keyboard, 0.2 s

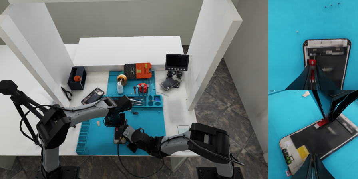R -71 888 302, -68 58 44, 54 -1 84, 6. L -123 884 375, 1 100 8, 100 -1 -3, 8. Camera 907, -2 82 57, 100 3 0

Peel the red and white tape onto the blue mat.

R> x1 L> a16 f1 s5 k1 x7
